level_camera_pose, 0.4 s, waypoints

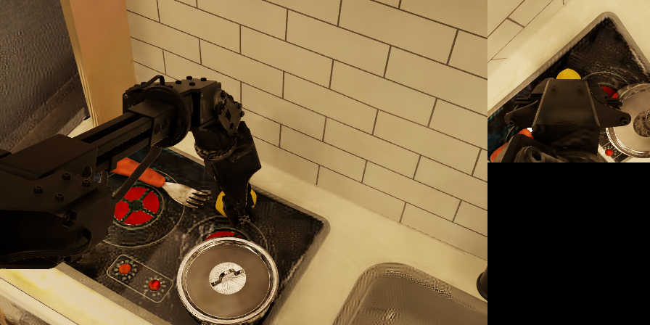R -9 566 428, 19 98 7, 33 0 -94, 33. Camera 591, 0 76 65, 100 0 0
R498642357519598507533500406033

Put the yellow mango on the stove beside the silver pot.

R498636357519598507533500406052
